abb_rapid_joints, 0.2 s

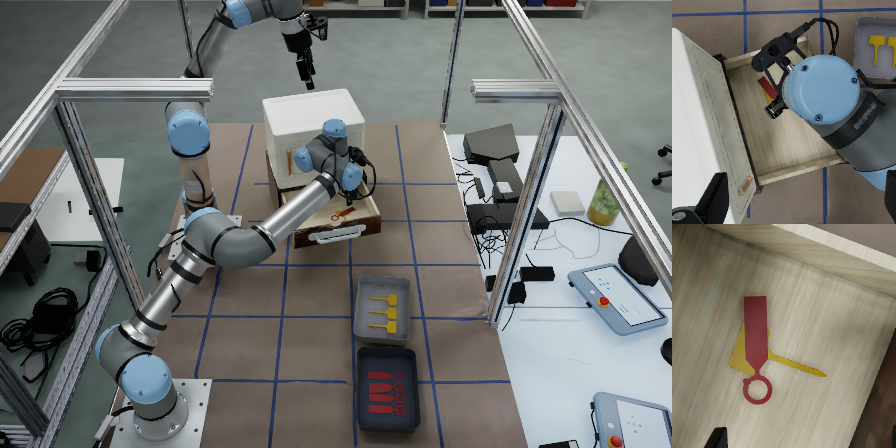R joints 135 -35 23 -85 -91 9, 519 332 242, 8 7 -99, 59 -81 -1, 88. L joints -73 -91 -32 -132 86 16, 426 336 692, 26 0 -97, -1 -100 0, 87. Camera 496 -1158 1490, 0 74 -68, 100 0 0
T_ROB_R: MoveAbsJ [135.3,-34.9,22.6,-84.9,-91.0,8.8], vmax, fine, tool0;
T_ROB_R: g_MoveTo 87.7;
T_ROB_L: MoveAbsJ [-73.3,-91.1,-32.5,-131.9,86.1,16.4], vmax, fine, tool0;
T_ROB_L: g_MoveTo 87.3;

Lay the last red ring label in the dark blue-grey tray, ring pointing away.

T_ROB_R: MoveAbsJ [137.8,-33.6,19.6,-83.3,-91.5,9.9], vmax, fine, tool0;
T_ROB_R: g_MoveTo 87.8;
T_ROB_L: g_MoveTo 87.8;
